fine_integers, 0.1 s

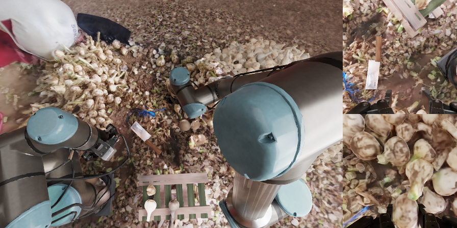R 413 -40 72, 0 0 -100, -37 -93 0, 42. L 184 243 276, 0 0 -100, -78 62 0, 53. Camera 82 -5 893, 33 0 -94, -5 -100 -2
41307,-3959,7240,30847,-5850,-52,4201,18385,24336,27612,-13645,28267,-30,5311

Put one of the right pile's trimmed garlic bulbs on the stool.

41176,-3804,7853,30851,-5857,-37,168,18388,24323,27622,-13655,28260,-19,5259
